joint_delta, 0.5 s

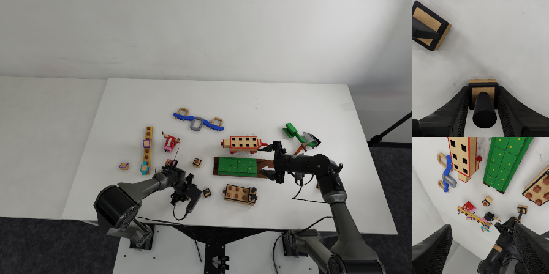R joints 3 64 -52 41 61 62, 246 -153 235, 36 60 -72, -84 -12 -53, 72. L joints -36 91 -37 -13 41 92, 166 138 14, -6 -11 -99, -88 48 0, 31. Camera -81 34 996, 48 3 -88, 4 -100 -1

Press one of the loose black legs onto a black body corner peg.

R465482512440495496499 L482455439519591441469
